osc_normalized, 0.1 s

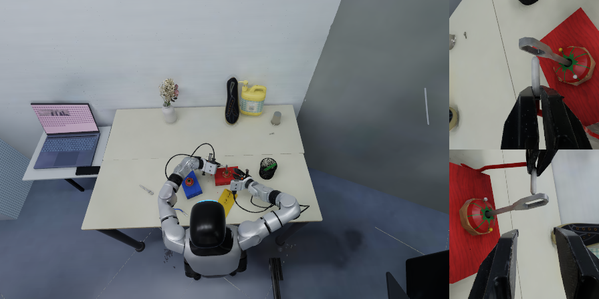R 345 -110 147, 75 57 -34, 49 -13 86, 24. L 396 -31 135, 23 -78 -58, -73 25 -63, 5. Camera -195 -49 1213, 54 -1 -84, -5 -100 -1

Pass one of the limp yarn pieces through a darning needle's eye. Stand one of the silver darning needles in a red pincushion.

[0.046, 0.025, -0.019, 0.000, 0.000, 0.000, 0.43, -0.002, -0.006, 0.000, 0.000, 0.000, 0.000, 1.00]
